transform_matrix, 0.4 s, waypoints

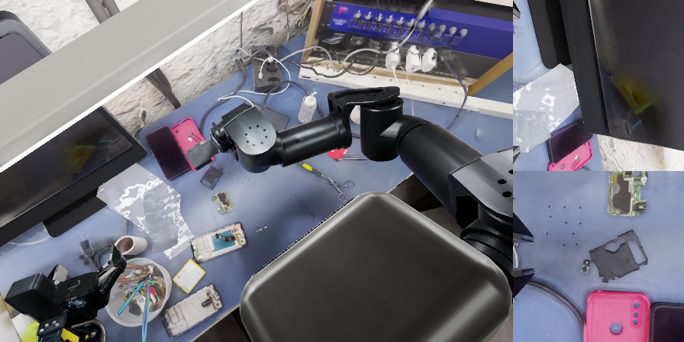R 411 -82 58, -1 0 -100, 100 -4 -1, 27. L 360 318 222, 79 -24 -57, -28 -96 2, 107. Camera 162 33 853, 22 -15 -96, -58 -82 0
right matrix: 0.037 0.999 -0.006 0.411 0.999 -0.037 -0.002 -0.082 -0.002 -0.006 -1.000 0.058; gripper: 0.027
left matrix: 0.551 -0.282 0.785 0.360 -0.142 -0.959 -0.245 0.318 0.822 0.024 -0.569 0.222; gripper: 0.107

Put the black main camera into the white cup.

right matrix: 0.069 0.998 -0.001 0.426 0.998 -0.069 -0.003 -0.042 -0.004 -0.001 -1.000 0.044
